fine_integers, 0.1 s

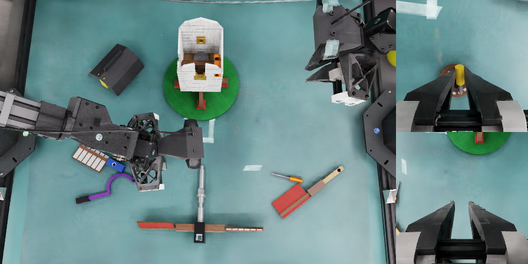R 78 -205 186, 0 48 -88, 100 0 0, 16. L -51 91 27, 5 -14 -99, -99 -10 -3, 10. Camera -165 -11 786, 22 2 -98, 1 -100 -2
7836,-20460,18559,-19438,-19403,-4965,1590,-5143,9144,2743,22705,-20561,1992,1018

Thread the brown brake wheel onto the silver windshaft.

7846,-20446,18568,-19428,-19396,-4992,1612,-5098,9043,5280,22670,-20546,2027,0
